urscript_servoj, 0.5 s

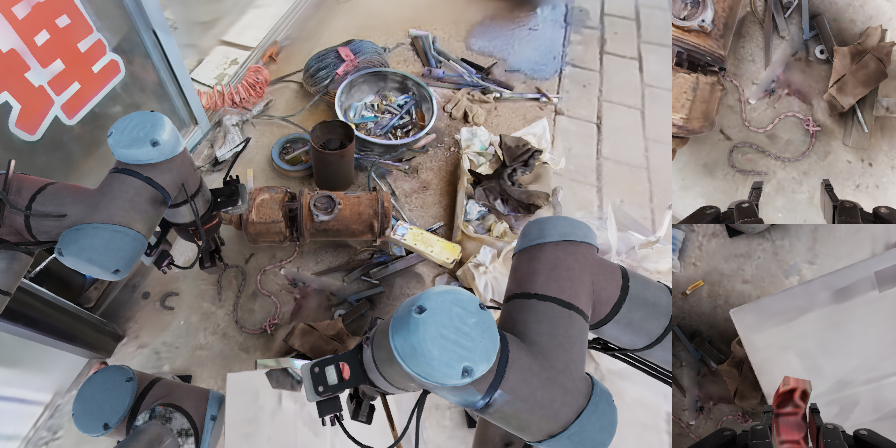R joints 153 -126 117 -93 -88 -10, 5 -61 330, 6 21 -98, -96 28 0, 31. L joints -105 -60 -114 -96 89 -118, 229 182 306, -1 0 -100, -97 -23 1, 48. Camera -88 -36 924, 52 -1 -85, -4 -100 -2
servoj([2.6648, -2.2070, 2.0399, -1.6184, -1.5296, -0.1734]) # right
rq_move(165) # right
servoj([-1.8340, -1.0418, -1.9940, -1.6812, 1.5601, -2.0562]) # left
rq_move(115) # left

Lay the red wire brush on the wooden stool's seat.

servoj([3.1159, -2.0949, 2.1243, -1.8177, -1.5933, 0.1150]) # right
rq_move(254) # right
